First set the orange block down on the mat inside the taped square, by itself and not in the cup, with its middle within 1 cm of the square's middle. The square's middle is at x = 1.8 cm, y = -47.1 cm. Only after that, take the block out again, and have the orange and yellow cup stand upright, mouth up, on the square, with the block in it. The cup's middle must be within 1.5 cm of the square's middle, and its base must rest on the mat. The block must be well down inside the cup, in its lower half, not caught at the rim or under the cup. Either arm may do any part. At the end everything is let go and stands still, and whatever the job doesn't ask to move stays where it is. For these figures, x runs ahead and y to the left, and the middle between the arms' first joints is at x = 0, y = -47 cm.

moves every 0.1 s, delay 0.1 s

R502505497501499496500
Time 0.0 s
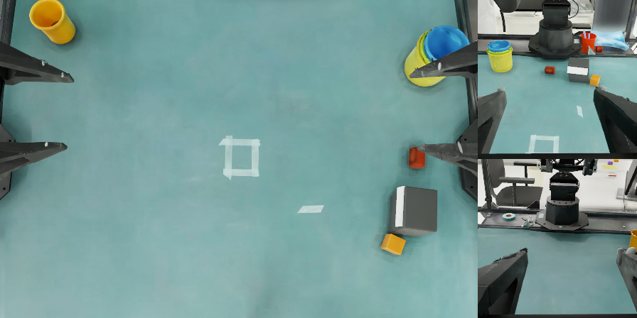C578 R538593282400502498497495600066 L453597283600507501501496400067

R504509493503497492500
R507515488505495487500
R508517484507493484500
R509517482509491483500
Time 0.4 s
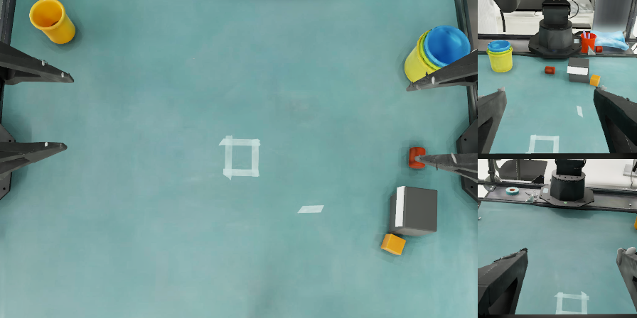C578 R539599280401513496495493600066 L453597283600507501501496400067

R509517482509490483500
R509517482509490483500
R509516483507490483500
R509517482508489483500
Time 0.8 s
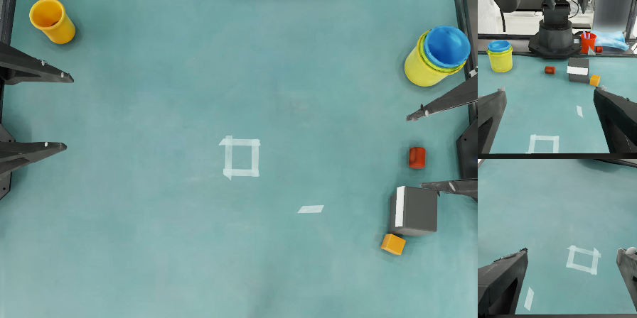C578 R543609274409539487480484597066 L453597283600507501501496400067

R508516482508489483500
R508517482509489483494
R508517482509488483494
R508517482509487484494
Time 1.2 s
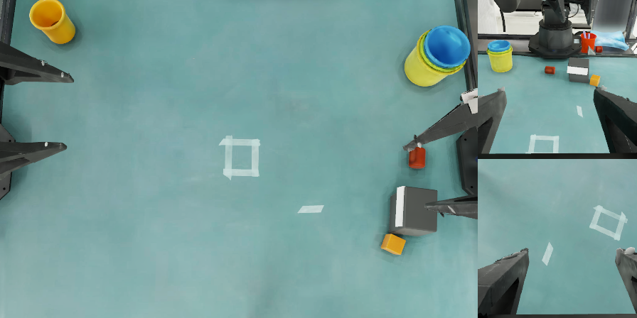C578 R547618268422560482463480591063 L453597283600507501501496400067

R508517483509487484500
R508516482509487485500
R508516482509487485500
R508517482510487485500
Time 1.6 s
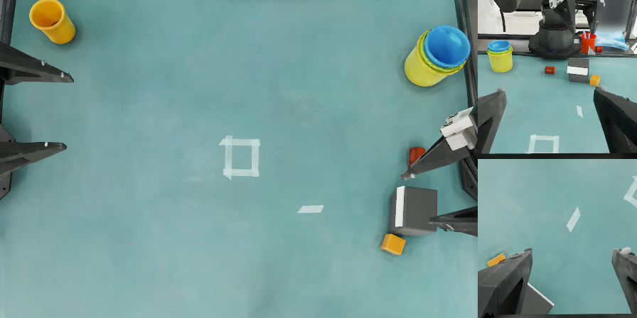C578 R551626263440578480446480582059 L453597283600507501501496400067

R507516483510487486500
R507516483510486486493
R507517484510486486493
R507517484509486486494
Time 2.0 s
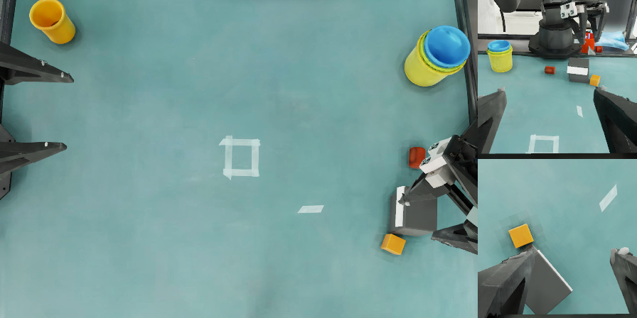C578 R554634258460590483430482569054 L453597283600507501501496400067

R507518484509486485500
R507518485509487485500
R506519485509487485500
R505520486509487486500
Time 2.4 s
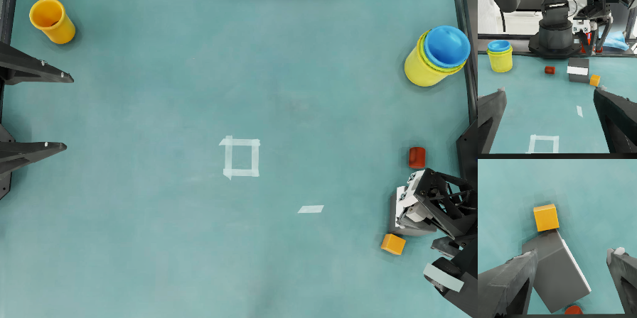C578 R558643254482598490417490555051 L453597283600507501501496400067

R504519488509488487500
R503512491506492491500
R501509494503495495500
R498507496501497498500
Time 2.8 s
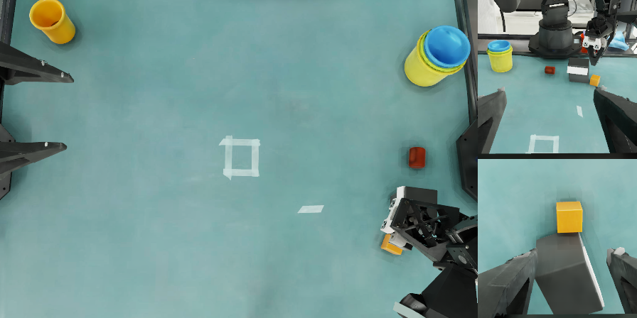C578 R560651251498600500411499545051 L453597283600507501501496400067

R498507496
R497505496499498500500
R498504496
R499504497500498500500
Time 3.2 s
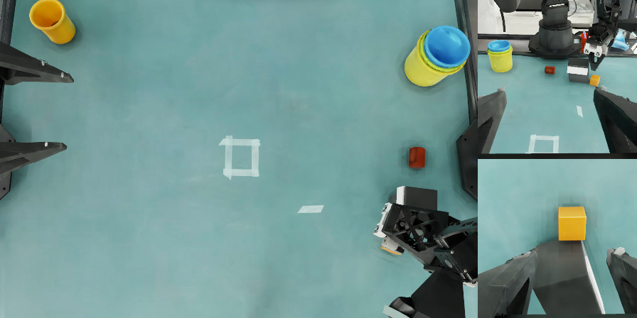C578 R560655251501600501410501543051 L453597283600507501501496400067

R499504498
R500505498
R501502498
R502500498
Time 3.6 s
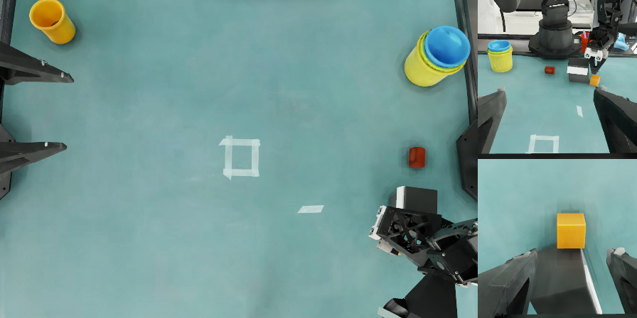C578 R559657250501600501410501543051 L453597283600507501501496400067

R503498499
R502498500
R502497499
R502497500
R501497499
R501497499
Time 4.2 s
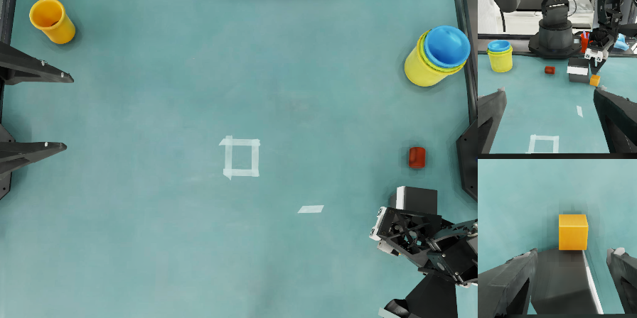C578 R559657250501600501409501542051 L453597283600507501501496400067

R500498500
hold
hold
hold
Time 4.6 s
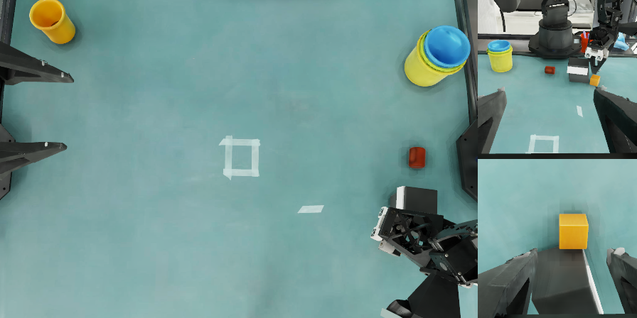C578 R559657250501600501409500542051 L453597283600507501501496400067

R500511500500501499500
R499522500500503499500
R499529500
R499530501
R500524501
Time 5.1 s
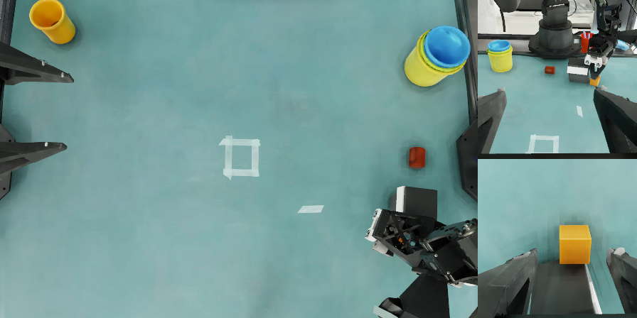C578 R559663250501600501410501543051 L453597283600507501501496400067

R500518501
R500511502
R501506502
R501503501500501500460
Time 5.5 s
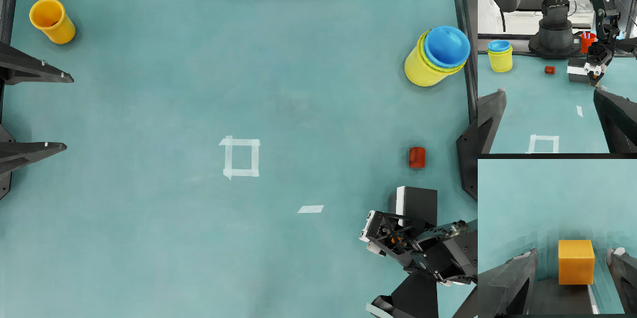C578 R559668250501600500410501543051 L453597283600507501501496400067

R501503501501501500460
R500502501501501500463
R500502501500501499477
R501502501500500499477
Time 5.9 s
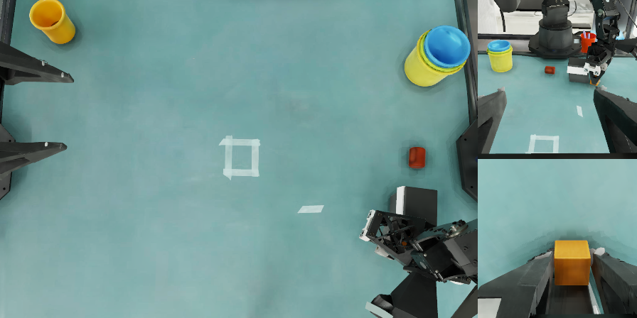C578 R559669250501600501410500544024 L453597283600507501501496400067

R501502501500500499477
R498490498
R494478496
R481467499500505500490
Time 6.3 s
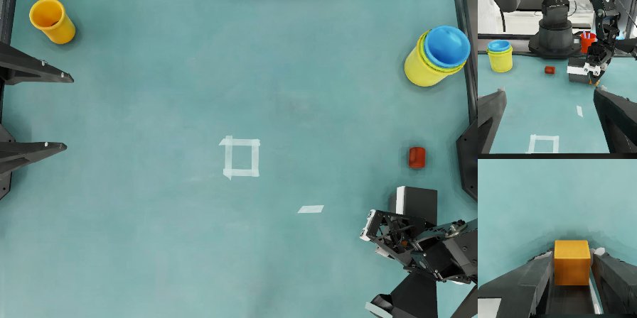C578 R560668250502600501410502544024 L453597283600507501501496400067

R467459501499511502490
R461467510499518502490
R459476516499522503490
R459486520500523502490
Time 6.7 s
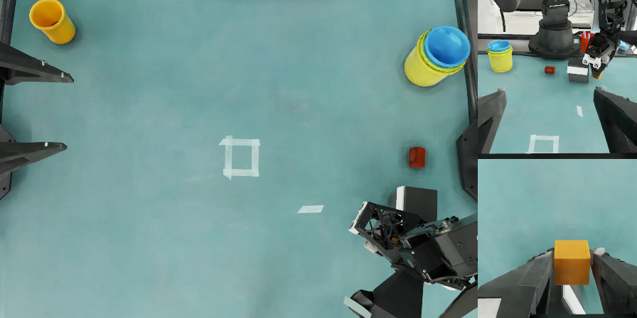C578 R551658251503600501417502555024 L453597283600507501501496400067

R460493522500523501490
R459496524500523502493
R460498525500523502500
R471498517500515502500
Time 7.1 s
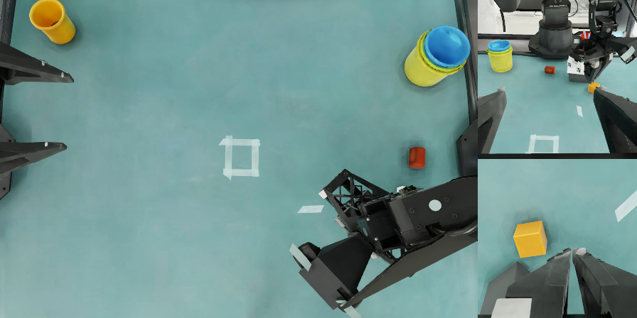C578 R539656259503600501435501576000 L453597283600507501501496400067

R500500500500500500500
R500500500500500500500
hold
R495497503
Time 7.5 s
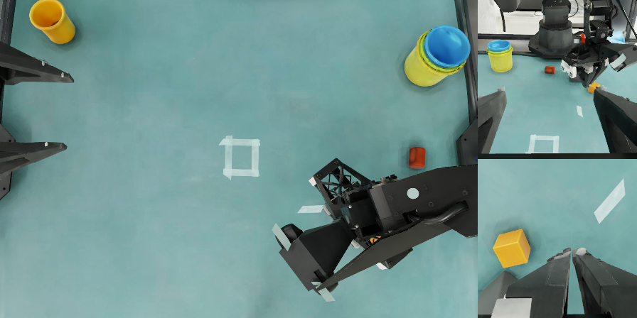C578 R537657261504600501440501580000 L453597283600507501501496400067

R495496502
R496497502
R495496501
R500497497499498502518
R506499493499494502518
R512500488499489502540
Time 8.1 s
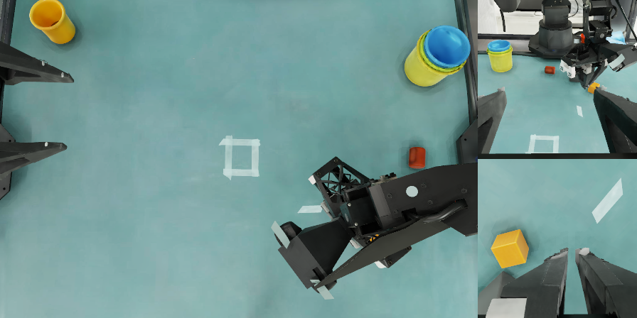C578 R536658261504600501440501580010 L453597283600507501501496400067

R518500485499487502532
R517500484499487502520
R512499489499491502505
R511499491499493501500
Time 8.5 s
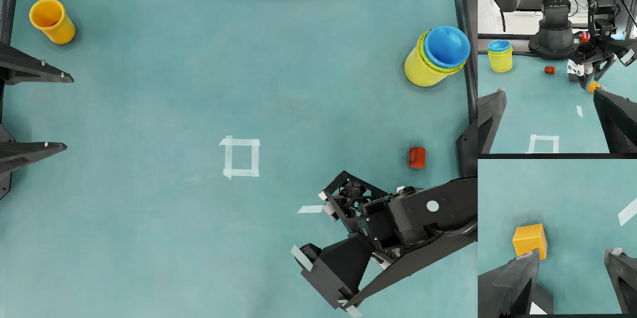C578 R541658257502600501430501572048 L453597283600507501501496400067

R510500493500494501500
R509500492500494501500
R508499492500494501500
R509499493499494501500
